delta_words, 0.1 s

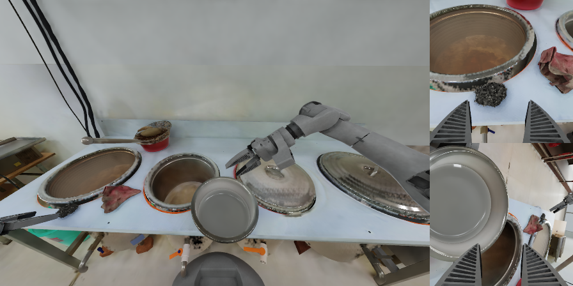R 81 362 359, -74 67 -3, -66 -73 -15, 66. L -695 517 251, 5 75 66, 100 -1 -7, 93. Base. Camera 605, 0 55 84, 100 0 0

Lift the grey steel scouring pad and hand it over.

R tipaway 0 open 1 L left 11 down 7 away 17 tipnear 1 cw 1 open 2 B500500500
